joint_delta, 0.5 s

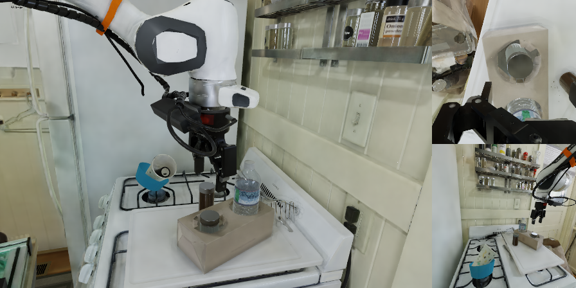R joints -1 -9 -10 -133 0 125 -16, 483 -82 248, 3 2 -100, -9 100 2, 86. Camera 253 -545 510, 44 84 -32, 89 -45 5

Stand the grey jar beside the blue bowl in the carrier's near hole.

R498482503510480459511501
